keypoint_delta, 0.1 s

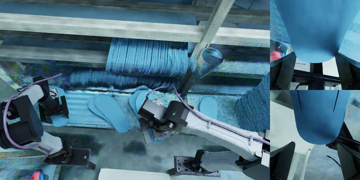R 116 699 176, -8 98 17, 95 2 32, 86. L -379 829 298, 0 100 0, 93 0 37, 79. Camera 858, 2 87 50, 100 -3 0

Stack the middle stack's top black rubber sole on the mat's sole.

R499509504498502499507501500 L500500500508501503492501497
